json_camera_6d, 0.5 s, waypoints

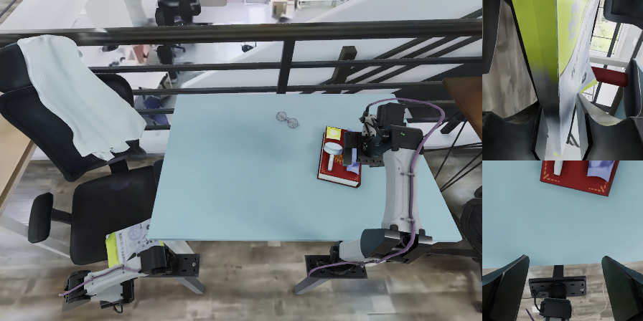R 383 6 826, 4 9 99, 100 6 -5, 82. L -517 471 1221, -33 -60 73, -12 -74 -66, 28. Camera 974, -1 -55 -84
{"right": {"position": [0.383, 0.006, 0.826], "rotation": [0.061, -0.994, 0.088, 0.997, 0.057, -0.047], "gripper": 0.082}, "left": {"position": [-0.517, 0.471, 1.221], "rotation": [-0.935, 0.309, -0.173, -0.121, -0.738, -0.664], "gripper": 0.028}}

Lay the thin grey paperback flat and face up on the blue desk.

{"right": {"position": [0.383, 0.006, 0.826], "rotation": [0.061, -0.994, 0.088, 0.997, 0.057, -0.049], "gripper": 0.083}, "left": {"position": [-0.521, 0.437, 1.169], "rotation": [-0.935, 0.304, -0.181, -0.113, -0.742, -0.661], "gripper": 0.000}}
